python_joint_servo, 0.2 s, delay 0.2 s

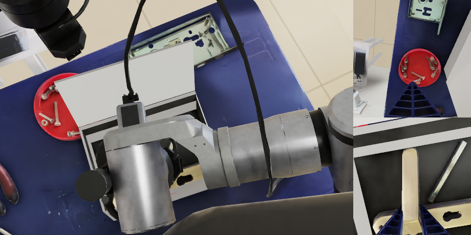R joints -69 -11 83 -85 -43 78 2, 299 65 43, 28 3 -96, 6 -100 -1, 25. L joints -72 40 -49 -65 70 88 113, 483 163 178, 5 -9 -99, -86 -50 0, 0. Camera 131 30 905, 28 -3 -96, -12 -99 0
right.servo_j([-1.196, -0.186, 1.445, -1.488, -0.753, 1.367, 0.040])
right.gripper.move(0.025)
left.servo_j([-1.254, 0.690, -0.859, -1.126, 1.215, 1.537, 1.971])
left.gripper.move(0.000)

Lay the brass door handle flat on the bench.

right.servo_j([-1.169, -0.242, 1.527, -1.725, -0.512, 1.446, 0.270])
right.gripper.move(0.000)
